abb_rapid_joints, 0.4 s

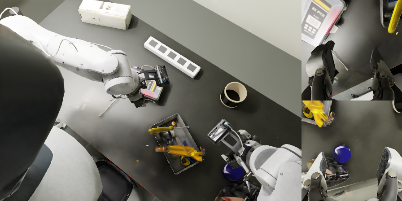R joints -37 -13 50 -106 -19 -57 66, 411 -337 212, 24 31 -92, 97 -14 20, 85. L joints 12 -67 -12 -105 27 39 -87, 381 9 171, 22 -11 -97, -62 -79 -4, 54. Camera 154 -204 961, 28 21 -94, 60 -80 0
T_ROB_R: MoveAbsJ [-37.3,-12.5,50.2,-105.8,-18.8,-57.2,66.2], vmax, fine, tool0;
T_ROB_R: g_MoveTo 84.9;
T_ROB_L: MoveAbsJ [11.9,-67.2,-12.1,-105.4,26.6,39.4,-86.6], vmax, fine, tool0;
T_ROB_L: g_MoveTo 54.0;

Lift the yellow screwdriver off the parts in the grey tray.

T_ROB_R: MoveAbsJ [14.1,-10.2,-6.5,-106.5,-24.7,-57.3,55.2], vmax, fine, tool0;
T_ROB_R: g_MoveTo 84.1;
T_ROB_L: MoveAbsJ [8.0,-76.0,-7.2,-95.6,20.5,37.7,-85.9], vmax, fine, tool0;
T_ROB_L: g_MoveTo 42.6;
